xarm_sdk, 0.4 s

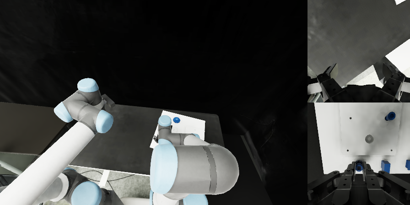R 359 -109 40, -1 0 -100, -27 -96 0, 13. L 336 247 307, 3 0 -100, -68 -74 -2, 85. Camera -127 -43 964, 70 1 -71, 3 -100 3
right.set_servo_cartesian([359.0, -109.3, 40.2, 179.8, 0.2, -15.6])
right.set_gripper_position(135)
left.set_servo_cartesian([335.5, 246.5, 306.7, -178.8, -1.0, -42.6])
left.set_gripper_position(849)

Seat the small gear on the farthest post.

right.set_servo_cartesian([359.9, -109.1, 79.6, 179.8, 0.1, -15.6])
right.set_gripper_position(3)
left.set_servo_cartesian([335.5, 246.5, 306.6, -178.8, -1.0, -42.6])
